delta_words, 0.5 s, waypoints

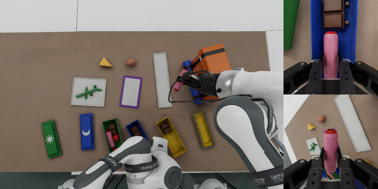R 154 607 132, -56 79 27, 71 62 -33, 26. L 1 835 -169, -27 96 8, 85 20 49, 26. Camera 870, -1 99 12, 100 1 0

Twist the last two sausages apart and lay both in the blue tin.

R right 0 tipaway 0 close 26 L left 2 up 2 tipaway 0 close 22
